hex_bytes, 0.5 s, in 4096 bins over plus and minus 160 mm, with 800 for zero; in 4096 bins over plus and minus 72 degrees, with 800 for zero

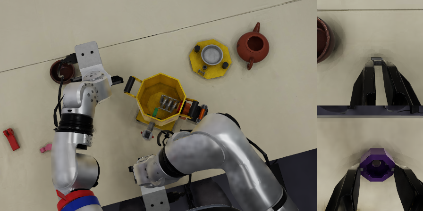R -20 814 17, 0 100 1, -97 0 -26, 38. L -150 792 253, -14 87 48, 96 1 27, 9. Camera 833, 0 98 21, 100 0 0

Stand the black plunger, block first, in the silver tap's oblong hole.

88873D4CB75284287EFFF85971751B719807997FFF
